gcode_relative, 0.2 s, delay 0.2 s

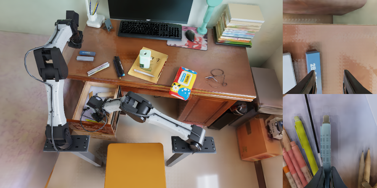R 225 238 -216, 6 42 -91, 83 -53 -19, 9. L 586 346 88, 44 21 -87, 90 -11 42, 33. Camera -190 -44 824, 50 -1 -87, 1 -100 1

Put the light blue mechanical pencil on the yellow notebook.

T1 G91 G1 X0.1 Y1.4 Z2.7 A0.0 B-0.3 C0.0 S0.0
T2 G91 G1 X-0.6 Y0.0 Z-0.3 A0.0 B0.0 C0.0 S32.8
